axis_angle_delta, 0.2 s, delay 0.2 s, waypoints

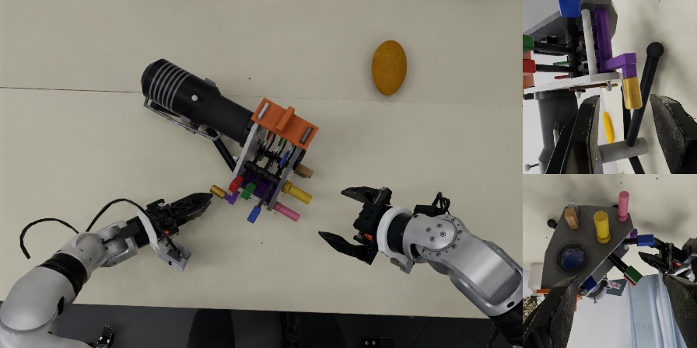R 255 -90 191, 32 59 -74, -88 48 1, 60. L 291 111 70, 49 -84 -22, -10 19 -98, 35. Camera 144 13 840, 25 1 -97, 3 -100 0

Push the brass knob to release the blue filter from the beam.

right position: 0.0 0.0 0.1; rotation: -0.98 -0.13 -0.16 0.5; gripper: 6.0
left position: 0.3 0.5 -0.1; rotation: -0.49 -0.02 0.87 1.7; gripper: 3.6
